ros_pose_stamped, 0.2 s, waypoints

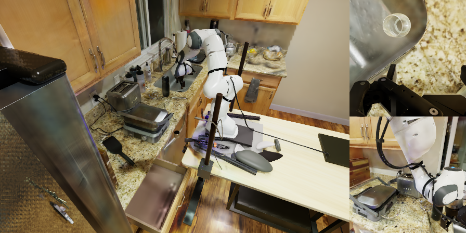R 453 -468 86, 12 -17 -98, -76 62 -20, 85. Camera -88 961 964, 29 -71 -64, -92 -38 0
pose: {position: {x: 0.4526, y: -0.4677, z: 0.0863}, orientation: {x: -0.426, y: 0.899, z: -0.105, w: 0.018}}
gripper: {position: 0.0854}

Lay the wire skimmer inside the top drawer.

pose: {position: {x: 0.4202, y: -0.3853, z: 0.0962}, orientation: {x: -0.266, y: 0.958, z: -0.112, w: 0.005}}
